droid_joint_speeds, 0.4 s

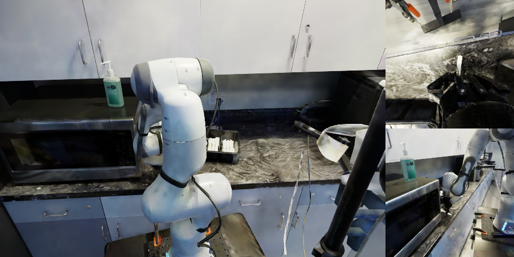R joints 0 9 1 -150 -3 163 24, 449 10 20, 6 -1 -100, 37 93 1, 14. Camera -465 112 818, 83 -23 -50, -26 -96 0

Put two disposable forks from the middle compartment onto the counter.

[0.00, 0.06, 0.00, 0.01, 0.01, 0.04, -0.01, 1.00]
